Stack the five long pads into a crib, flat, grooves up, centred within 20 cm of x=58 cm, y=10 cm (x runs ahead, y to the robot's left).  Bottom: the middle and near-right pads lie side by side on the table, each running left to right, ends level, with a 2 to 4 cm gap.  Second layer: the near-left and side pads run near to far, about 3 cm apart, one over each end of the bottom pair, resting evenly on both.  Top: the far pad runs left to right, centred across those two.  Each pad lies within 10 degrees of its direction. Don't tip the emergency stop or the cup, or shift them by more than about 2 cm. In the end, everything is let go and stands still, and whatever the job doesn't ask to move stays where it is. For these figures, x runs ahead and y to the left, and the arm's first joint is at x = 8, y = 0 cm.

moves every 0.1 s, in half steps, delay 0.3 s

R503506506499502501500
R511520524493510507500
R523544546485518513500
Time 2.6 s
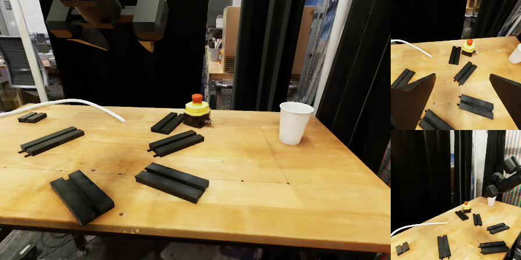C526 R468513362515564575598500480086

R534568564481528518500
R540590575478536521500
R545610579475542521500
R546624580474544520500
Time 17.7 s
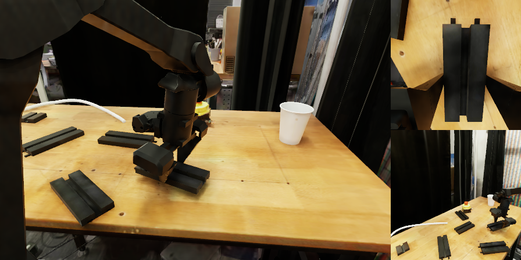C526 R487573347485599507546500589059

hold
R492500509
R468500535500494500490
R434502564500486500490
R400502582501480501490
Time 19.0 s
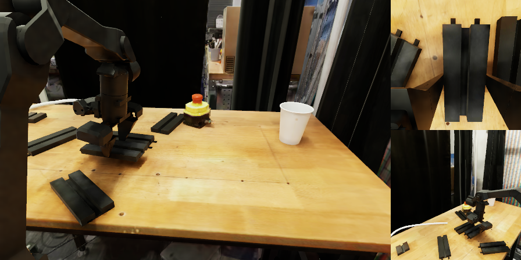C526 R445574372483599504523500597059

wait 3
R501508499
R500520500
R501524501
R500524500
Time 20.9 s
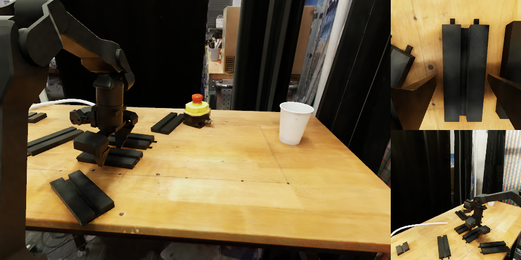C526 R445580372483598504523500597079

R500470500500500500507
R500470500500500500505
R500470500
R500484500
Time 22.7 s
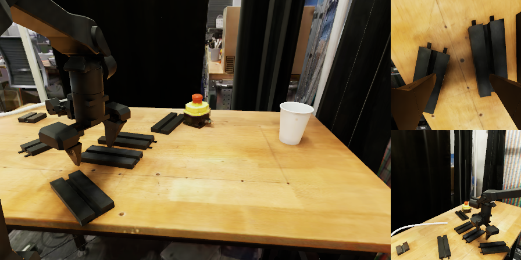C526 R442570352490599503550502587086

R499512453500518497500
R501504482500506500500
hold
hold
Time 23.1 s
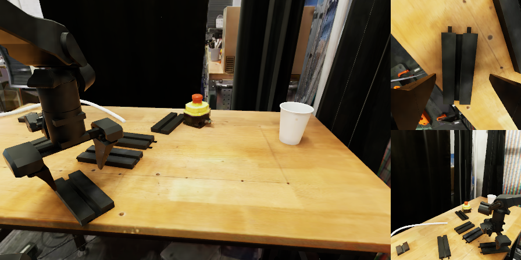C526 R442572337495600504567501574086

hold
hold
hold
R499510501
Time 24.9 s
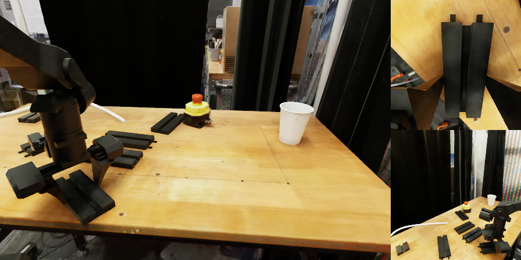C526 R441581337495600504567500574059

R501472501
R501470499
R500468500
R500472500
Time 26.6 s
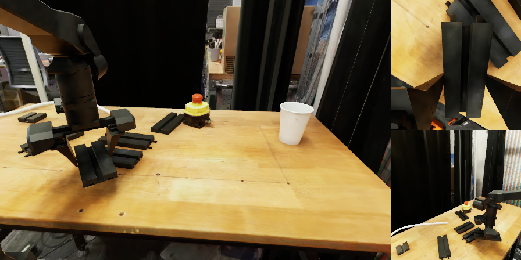C526 R446569355497600506591500541059

R542506582501560501490
R536508568501552501490
R529508551501540501490
R517506529501524501490
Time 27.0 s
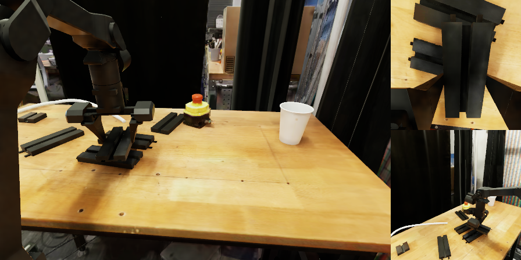C526 R454569374501600506600500496059

R508502512501508501490
hold
hold
hold
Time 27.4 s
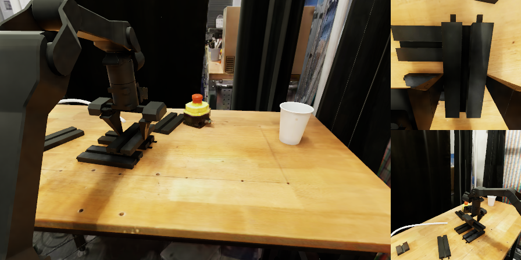C526 R458571381502600506597500477059

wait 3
R499510499
R500518500
R500524500
R500522500
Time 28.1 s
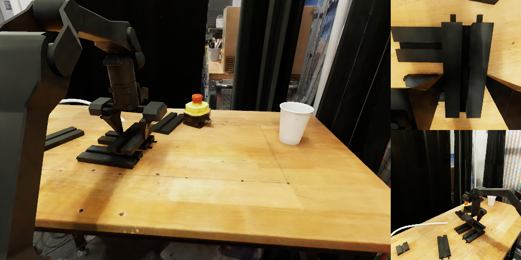C526 R458571381502600506597500477059

R499514499
R500510500
R500512500
R501510499
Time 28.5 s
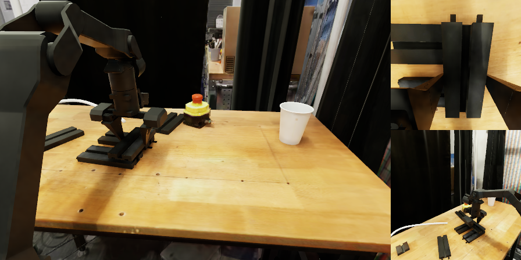C526 R458576381502600506597500477059

R500506500
R500502500500500500519
R500500500500500500519
R500500500500500500519
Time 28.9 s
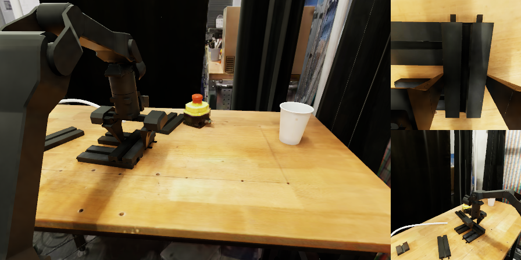C526 R458577381502600506597500477059

hold
R499490499
R499480499
R501472499500500500507
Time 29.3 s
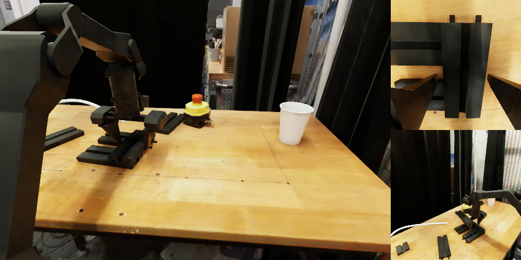C526 R458577381502600507597500477079

R500470500500500500507
R501472499500502500505
R500470500
R500484500
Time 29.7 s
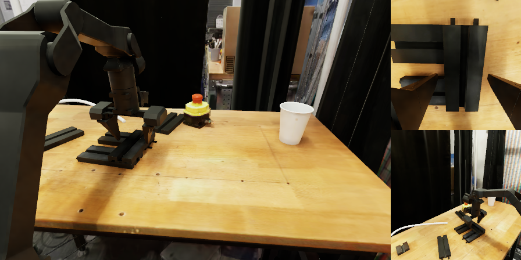C526 R458572381502600507597500477086

R500492500
hold
hold
R496500504
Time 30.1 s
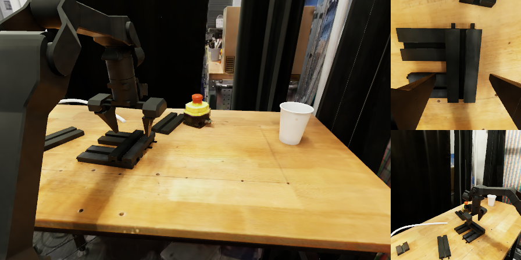C526 R458568381502600507597500477086

R481502509501504496500
R457504520504508493500
R436506528505512491500
R417504535509514490500
R398504534512518487500
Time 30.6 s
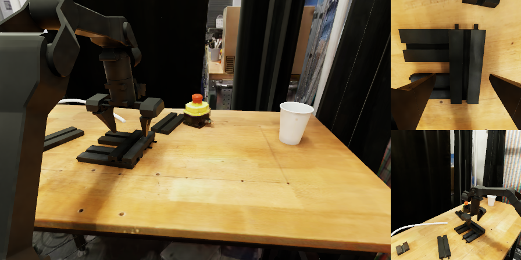C526 R454569382504600507597498475086

R382506531516520488500
R374504526519520491500
R368506517521520492500
R369502510524518495500
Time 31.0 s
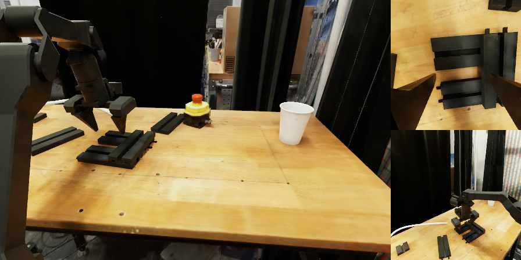C526 R434571389515598514593491464086

R373504503524516497500
R385502495524514500500
R403502490520514502500
R427502491514510502500
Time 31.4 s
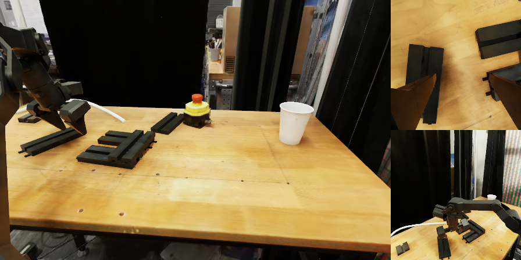C526 R408572391522594527587494451086

R457498496510506501500
R484500496
hold
hold
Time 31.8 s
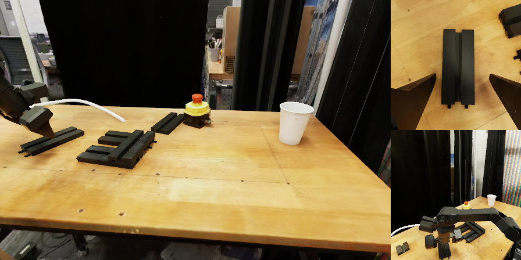C526 R393573389524590536584500445086

hold
hold
hold
hold
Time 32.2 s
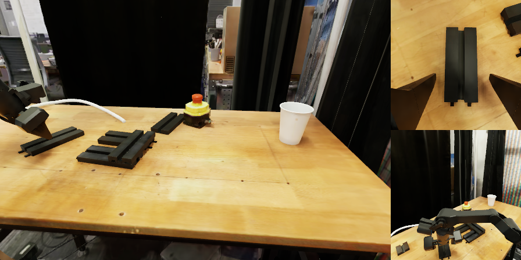C526 R393573389524590536584499445086

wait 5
R503508506
R506514511
R509516514
R509516514
R506518514
R508520512
R508518512
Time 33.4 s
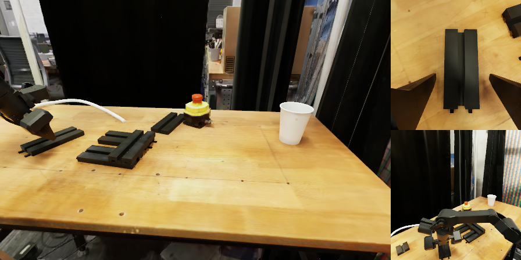C526 R394575391524590536583500445086

R508518512
R506514511
R506514508
R503510506500500500460
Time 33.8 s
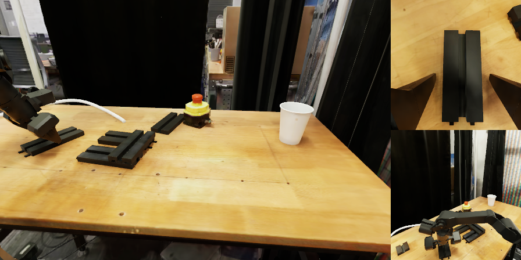C526 R396579394524590536583500445086

R502506504500500500460
R501504501500500500460
R501502501500500500460
R497494494500500500460
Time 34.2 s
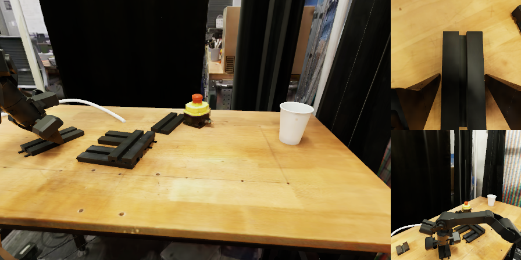C526 R396580395524590536583500445059

R494484489500500500460
R492480485
R489476485
R491478486
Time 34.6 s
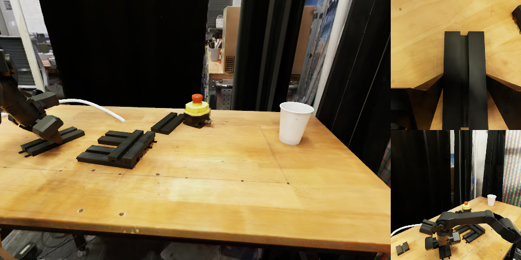C526 R396580394524590536584499445059

R492476488
R491478486
R491478486
R494486492
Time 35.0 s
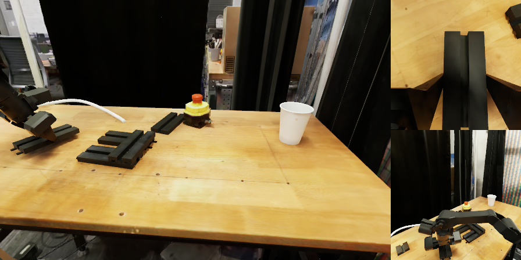C526 R394576391524590536584499445059

R499494499
hold
hold
hold
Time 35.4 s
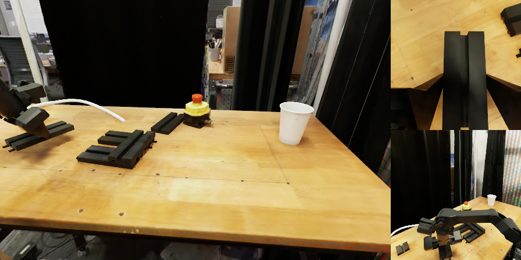C526 R393573389524590536584499445059

hold
R507498501
R524496506499494501490
R552496512496488502490
R576494515496484502490
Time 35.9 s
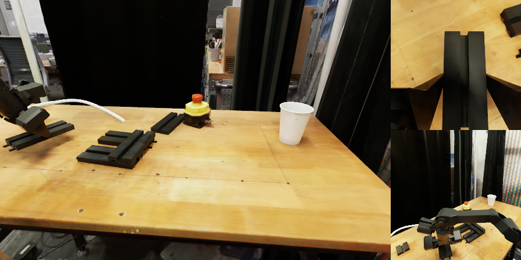C526 R393573390524590536583500445059

R591494513496480499490
R602494507499476499490
R606498497500474500490
R606500488501474499490
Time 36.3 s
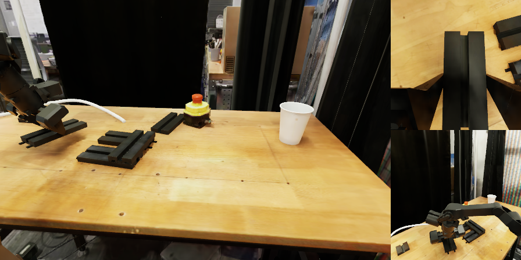C526 R407571392519591536588500453059

R595502481503476497490
R583502478504478496490
R561504480503484497490
R535502486503490497490
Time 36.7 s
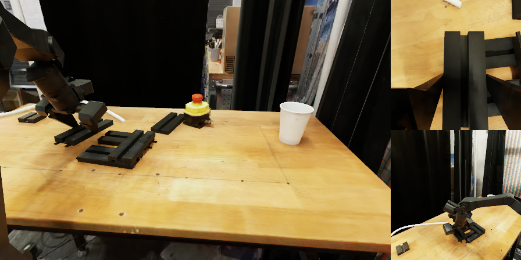C526 R428571391513591539595500469059

R511500494
hold
hold
hold
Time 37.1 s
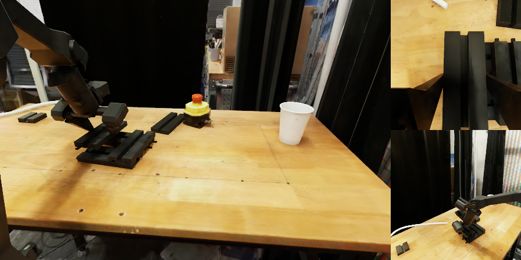C526 R436571388511590542597499477059

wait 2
R500510500
R499518499
R500524500
R500524500
R500516500
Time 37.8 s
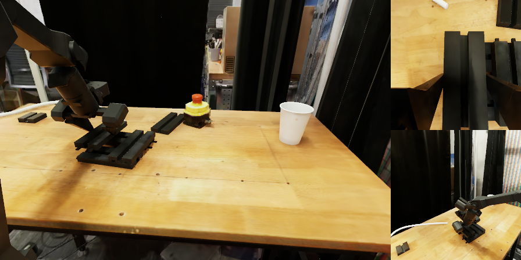C526 R436572388511590542597499477059

R500510500
R503510500
R501510499
R500508500
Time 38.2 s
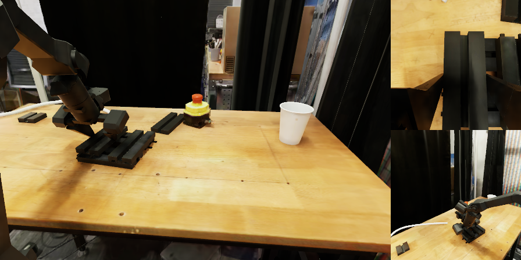C526 R436575388510590542597500477059

R500504500499500501519
R500502500499500501519
R500500500500500500519
hold
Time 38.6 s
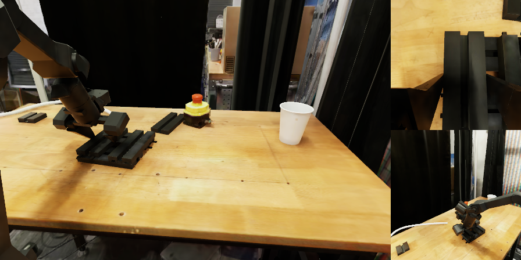C526 R436577388510590542597500477059

R501490499
R500480497
R500472500500500500507
R500470500500500500507
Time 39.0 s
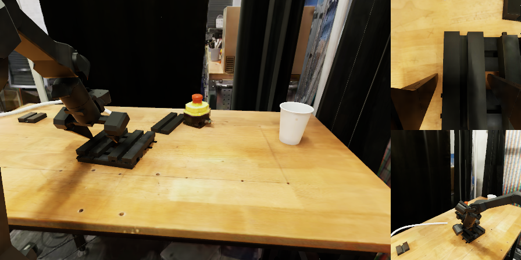C526 R436576388510590542597500477078

R500468500500500500505
R500470500
R500482500
R499494499
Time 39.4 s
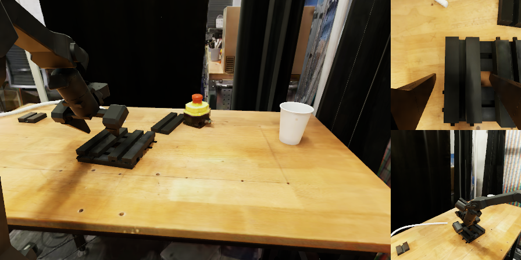C526 R436571388510590542597500477086

hold
hold
hold
R505500507
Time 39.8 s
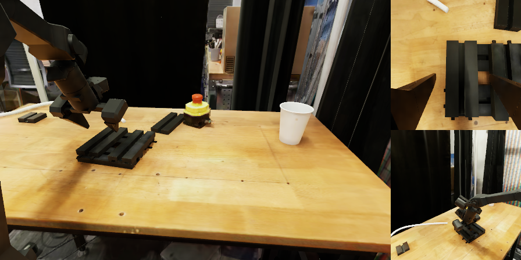C526 R436568388510590542597500477086

R518498522500502500500
R534498539500506500500
R553498554499506499500
R569500563497508500500
R581504566497508500500
R589508562497510500500
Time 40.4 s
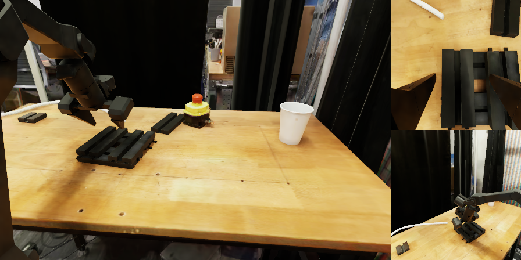C526 R442568395511590541596500474086

R592510557499510501500
R588512545499508501500
R579514535499508501500
R563512523500506500500
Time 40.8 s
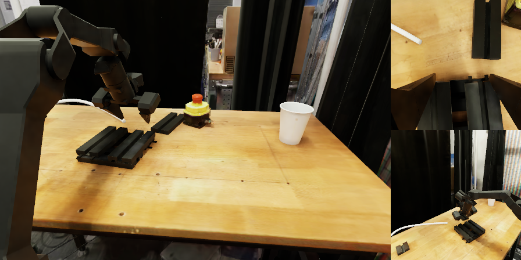C526 R459570407514591539594500467086

R537508512
R514506505
R503500503
hold
